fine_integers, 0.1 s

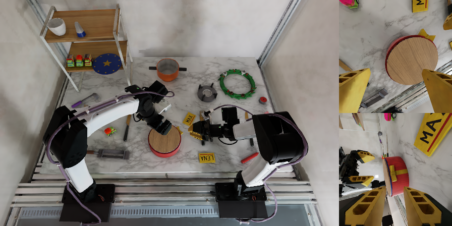R 250 -119 60, 11 93 -35, -4 -34 -94, 31. L 264 38 105, 6 -21 -98, -62 -78 13, 93. Camera -109 -6 850, 50 -1 -86, -1 -100 1
25001,-11887,6027,-19222,1152,-835,3123,26422,3788,10456,27949,-9579,1838,9300

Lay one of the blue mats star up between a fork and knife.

24700,-11971,5891,-19133,1094,-725,3122,26439,3751,10465,27944,-9588,1881,9300
